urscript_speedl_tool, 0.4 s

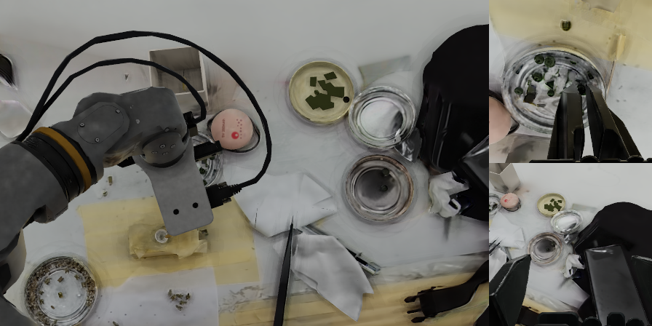R 279 523 107, -43 57 70, 86 3 50, 82. L -84 694 181, 0 100 -1, -94 -1 -35, 6. Camera 711, 0 96 27, 100 0 0

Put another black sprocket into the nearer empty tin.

speedl(in_tool([0.000, 0.000, 0.000, 0.00, 0.00, 0.00]), a=5) # right
rq_move(0) # right
speedl(in_tool([0.030, -0.090, -0.069, 0.16, -0.08, -0.37]), a=5) # left
rq_move(255) # left
